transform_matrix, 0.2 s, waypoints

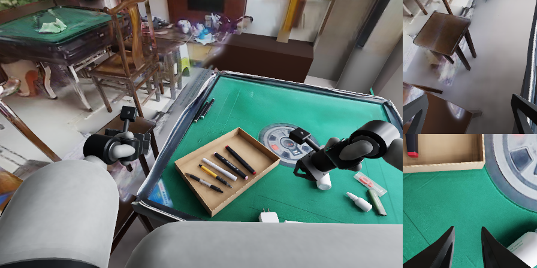R 416 -237 78, 30 21 -93, 57 -82 0, 28. L 519 311 104, 74 14 -66, 1 -98 -20, 89. Base. Camera 59 57 605, 70 2 -72, 2 -100 -1
right matrix: 0.765 0.572 0.297 0.416 0.533 -0.820 0.208 -0.237 0.362 -0.001 -0.932 0.078; gripper: 0.028
left matrix: 0.670 0.012 0.742 0.519 -0.138 -0.980 0.141 0.311 0.729 -0.197 -0.656 0.104; gripper: 0.089
base: 0.000 0.000 0.000

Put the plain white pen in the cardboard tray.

right matrix: 0.776 0.543 0.319 0.407 0.505 -0.839 0.200 -0.265 0.377 0.006 -0.926 0.084; gripper: 0.029
left matrix: 0.670 0.012 0.742 0.519 -0.138 -0.980 0.140 0.311 0.729 -0.196 -0.656 0.104
